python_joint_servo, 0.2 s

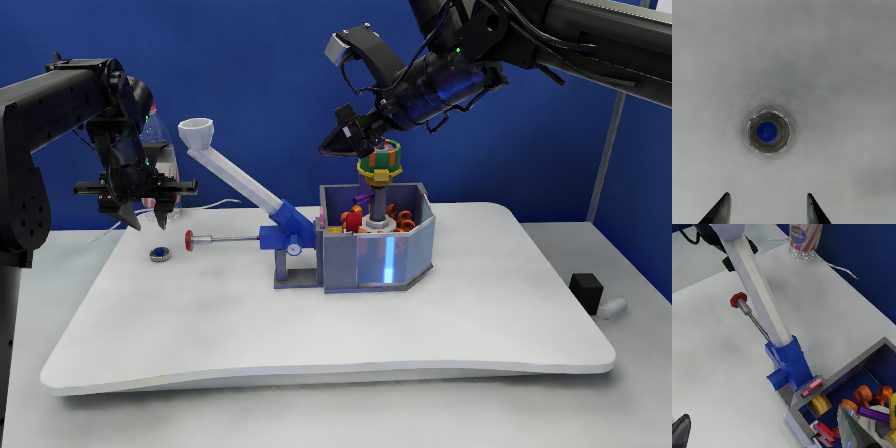R joints 30 94 103 -44 -19 -15, 384 -22 256, 48 66 -58, 81 -59 0, 72. L joints -2 128 127 -67 -1 0, 518 266 78, 34 -2 -94, -7 -100 0, 39. Camera -209 29 465, 88 -6 -48, -7 -100 0
right.servo_j([0.525, 1.646, 1.790, -0.773, -0.323, -0.265])
right.gripper.move(0.072)
left.servo_j([-0.033, 2.237, 2.217, -1.161, -0.026, 0.000])
left.gripper.move(0.039)

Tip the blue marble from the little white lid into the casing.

right.gripper.move(0.074)
left.servo_j([-0.029, 2.249, 2.221, -1.152, -0.032, -0.021])
